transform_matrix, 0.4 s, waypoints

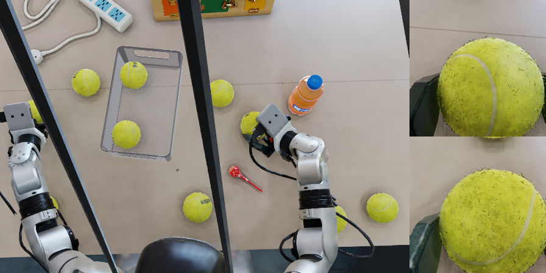R 376 -97 31, 44 65 -62, 82 -57 -3, 62. L 339 419 32, 79 30 -53, 32 -94 -4, 62. Camera 98 -16 932, 25 3 -97, 13 -99 0
right matrix: 0.374 0.818 0.437 0.376 0.497 -0.574 0.651 -0.097 0.783 -0.026 -0.621 0.031; gripper: 0.062
left matrix: 0.513 0.324 0.795 0.339 0.136 -0.945 0.298 0.419 0.847 -0.045 -0.529 0.032; gripper: 0.062

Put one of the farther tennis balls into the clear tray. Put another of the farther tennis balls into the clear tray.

right matrix: 0.329 0.843 0.425 0.377 0.480 -0.537 0.693 -0.082 0.813 -0.024 -0.582 0.085; gripper: 0.044
left matrix: 0.468 0.270 0.841 0.345 0.087 -0.962 0.260 0.409 0.879 -0.048 -0.474 0.086; gripper: 0.044
